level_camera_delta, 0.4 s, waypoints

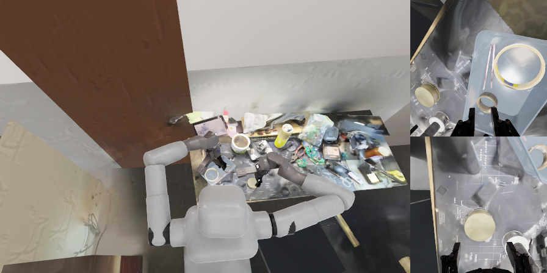R 264 1245 404, -9 100 0, -10 -1 99, 70. L 72 1247 475, 28 94 -22, -73 35 58, 24. Camera 1344, -2 87 48, 100 2 0

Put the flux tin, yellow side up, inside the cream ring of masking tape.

R496568497500488490500 L500500500500500500499
